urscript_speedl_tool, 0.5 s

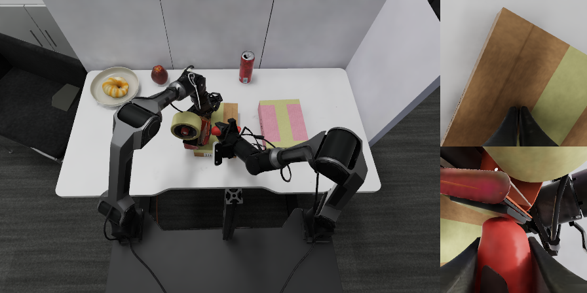R 1 787 469, -54 39 75, 2 -88 47, 33. L -42 862 578, 18 98 8, 89 -19 41, 0. Camera 934, 1 89 46, 100 -1 0

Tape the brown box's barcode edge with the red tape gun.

speedl(in_tool([-0.001, -0.002, 0.000, 0.00, 0.00, -0.02]), a=5) # right
rq_move(255) # right
speedl(in_tool([0.000, 0.000, 0.000, 0.00, 0.00, 0.00]), a=5) # left
rq_move(255) # left
